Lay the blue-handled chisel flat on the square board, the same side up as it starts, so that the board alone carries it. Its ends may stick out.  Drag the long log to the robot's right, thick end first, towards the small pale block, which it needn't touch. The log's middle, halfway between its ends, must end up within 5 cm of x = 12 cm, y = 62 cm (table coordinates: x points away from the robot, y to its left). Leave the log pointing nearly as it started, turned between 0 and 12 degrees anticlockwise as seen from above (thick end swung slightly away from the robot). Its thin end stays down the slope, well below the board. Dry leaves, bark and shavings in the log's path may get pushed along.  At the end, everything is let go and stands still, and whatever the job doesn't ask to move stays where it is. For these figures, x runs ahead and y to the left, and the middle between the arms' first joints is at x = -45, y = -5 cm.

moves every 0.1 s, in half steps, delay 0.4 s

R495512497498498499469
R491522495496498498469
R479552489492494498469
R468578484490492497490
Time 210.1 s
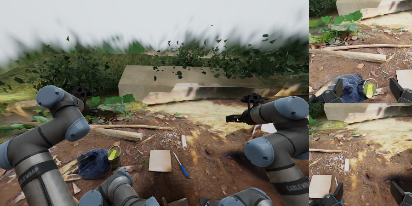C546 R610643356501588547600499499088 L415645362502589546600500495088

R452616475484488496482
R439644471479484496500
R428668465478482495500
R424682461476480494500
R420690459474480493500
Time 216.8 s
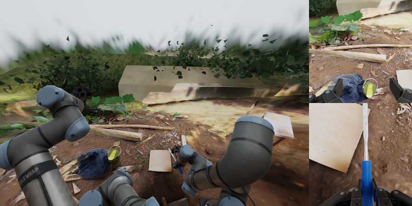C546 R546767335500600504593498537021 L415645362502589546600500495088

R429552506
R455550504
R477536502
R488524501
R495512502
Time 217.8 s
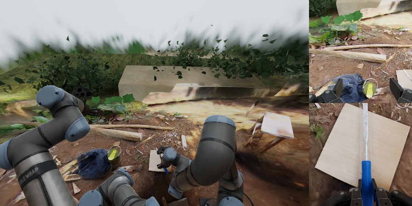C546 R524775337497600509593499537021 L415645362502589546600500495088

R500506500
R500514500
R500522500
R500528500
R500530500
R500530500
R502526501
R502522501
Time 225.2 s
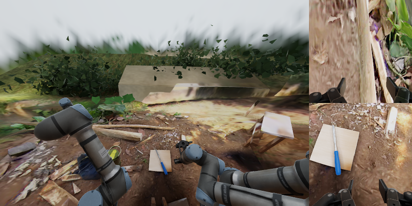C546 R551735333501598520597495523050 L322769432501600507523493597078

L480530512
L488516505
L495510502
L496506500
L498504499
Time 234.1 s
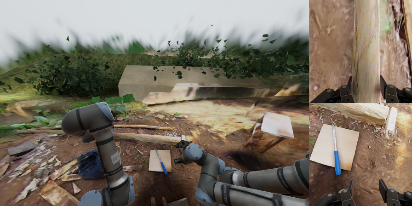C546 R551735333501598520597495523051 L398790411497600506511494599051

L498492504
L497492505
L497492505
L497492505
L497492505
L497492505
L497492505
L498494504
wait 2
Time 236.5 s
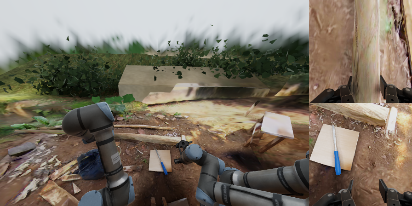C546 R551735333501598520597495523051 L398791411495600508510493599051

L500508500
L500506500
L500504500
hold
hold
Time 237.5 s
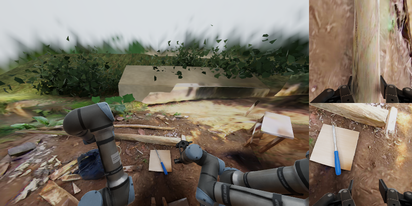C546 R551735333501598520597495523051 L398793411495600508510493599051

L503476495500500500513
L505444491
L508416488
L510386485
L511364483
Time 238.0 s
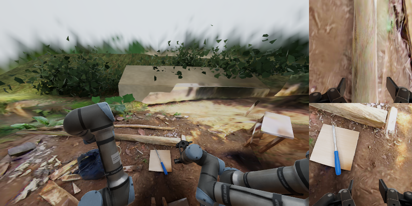C546 R551735333501598520597495523051 L398792411494599508510493599078

L511366483
L511374483
L510400485
L509424487
L506452488
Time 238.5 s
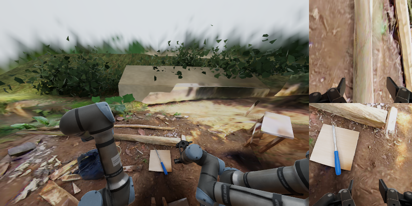C546 R551735333501598520597495523051 L399777410494599508510492599079

L505472491
L505486491
L504494493
L504498493
L504500493
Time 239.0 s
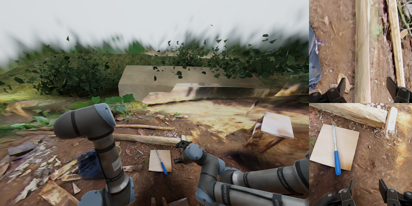C546 R551735333501598520597495523051 L400764409494599508510492599079

L503502495
L503502495
L502502496
hold
hold
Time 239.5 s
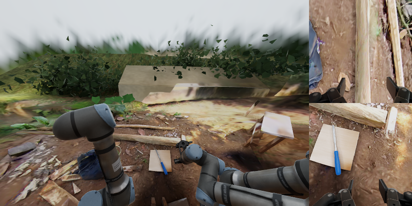C546 R551735333501598520597495523051 L400763409494599508510492599079

hold
hold
hold
hold
hold
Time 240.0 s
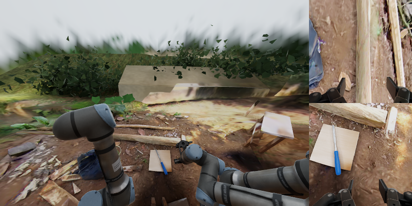C546 R551735333501598520597495523051 L400763408494600508510493599079

hold
hold
hold
hold
hold
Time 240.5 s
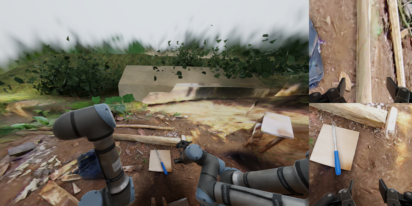C546 R551735333501598520597495523051 L400763408494600508510493599079

hold
hold
hold
hold
hold
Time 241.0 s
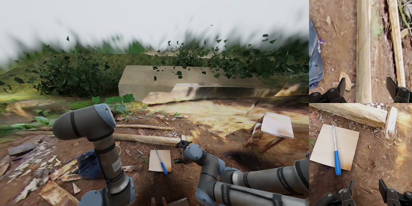C546 R551735333501598520597495523051 L400763408494600508510493599079

done
